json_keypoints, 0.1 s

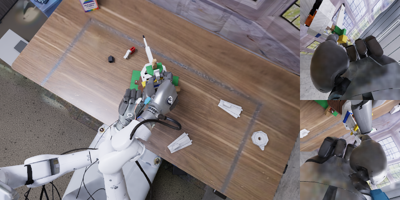R 549 -40 285, 55 53 -65, -69 72 0, 11, tips -32 -156 233, -32 -174 235, -13 -152 139, 9 -147 136, 26 -157 126. L 512 -15 250, 99 16 1, -1 0 100, 26, tips -35 141 237, -35 174 237, -12 143 142, 9 141 144, 23 151 131. Camera 318 -134 956, 20 11 -97, 48 -88 0
{"right": {"points": [483.6, -103.3, 363.1, 560.3, -51.3, 285.2, 538.6, -28.6, 285.3], "thumb": [-32.0, -155.9, 233.5], "index": [-31.6, -174.4, 235.1], "middle": [-13.5, -151.8, 139.2], "ring": [8.7, -147.2, 136.1], "little": [26.3, -157.0, 125.7]}, "left": {"points": [393.8, -34.1, 248.1, 512.0, -14.7, 272.7, 512.5, -14.6, 226.6], "thumb": [-35.4, 140.8, 237.4], "index": [-34.5, 174.5, 236.7], "middle": [-11.8, 143.5, 142.3], "ring": [9.2, 141.4, 143.8], "little": [23.3, 151.0, 131.4]}}

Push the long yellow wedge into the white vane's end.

{"right": {"points": [483.8, -103.7, 363.0, 556.4, -47.5, 285.2, 542.6, -33.0, 285.3], "thumb": [-32.1, -155.8, 233.5], "index": [-31.6, -174.4, 235.0]}, "left": {"points": [381.2, -36.2, 247.6, 499.3, -16.9, 273.6, 499.9, -16.7, 224.6], "thumb": [-35.1, 141.4, 237.1], "index": [-34.3, 174.0, 236.5], "middle": [-11.9, 143.5, 142.3]}}
